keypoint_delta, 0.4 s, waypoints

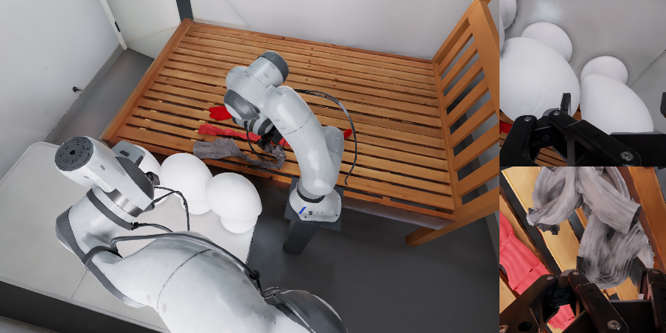R 88 1160 829, 0 100 0, -66 0 -75, 46. L -332 707 336, -8 97 24, -94 0 -33, 87. Camera 1290, 0 86 51, 100 0 0

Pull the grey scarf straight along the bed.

R524458494480500458518500540 L500500500504500501495500498
